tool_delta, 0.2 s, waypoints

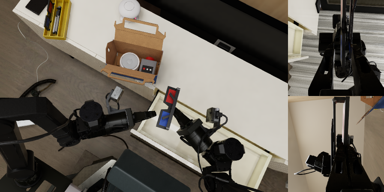R 86 628 72, -64 -5 77, -13 99 -5, 5. L 29 623 56, 97 10 22, 9 -99 6, 23. Camera 869, 0 98 18, 100 0 0

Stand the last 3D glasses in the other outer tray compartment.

R500500500500500500495 L501501513500500500501
